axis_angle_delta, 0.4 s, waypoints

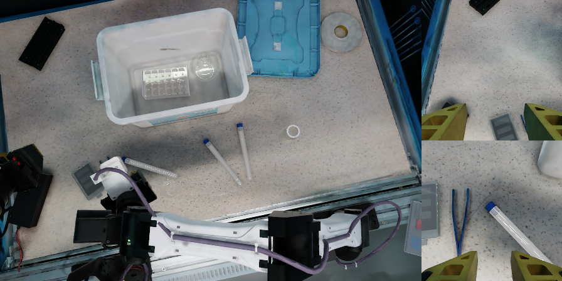R 218 207 93, 58 20 -79, 32 -95 -1, 24. L 300 372 232, 68 7 -73, 11 -99 1, 44. Camera 172 13 761, 15 -3 -99, -20 -98 0

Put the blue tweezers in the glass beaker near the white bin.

right position: -0.8 2.9 -2.1; rotation: -0.98 -0.16 0.09 4.8; gripper: 2.5
left position: -0.9 0.2 -0.1; rotation: 0.16 0.45 0.88 1.8; gripper: 4.4
